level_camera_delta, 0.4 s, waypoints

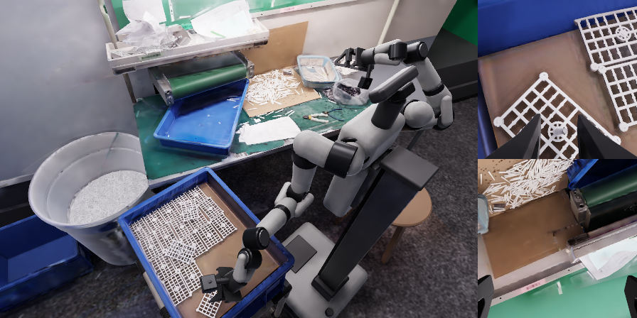R 416 580 1000, -51 61 60, -86 -37 -35, 89. L -83 942 255, -67 71 -20, -30 -1 95, 25. Camera 983, 0 75 66, 100 0 0

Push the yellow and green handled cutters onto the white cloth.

R500500500500500500499 L507477502500500500501
